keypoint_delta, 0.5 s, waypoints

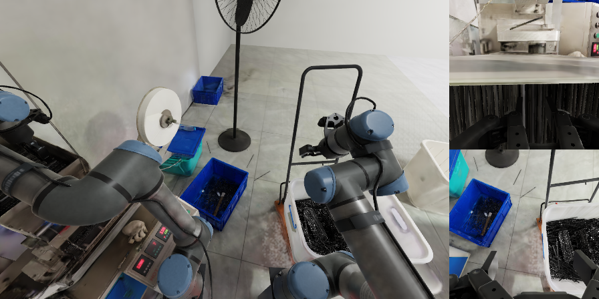R 346 534 479, 2 88 48, 100 1 -6, 87. L -700 537 471, 0 100 0, 92 0 -38, 28. Camera 1648, 0 72 70, 100 1 0

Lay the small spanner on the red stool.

R500500500496500500504500500 L556398477495499501504499498
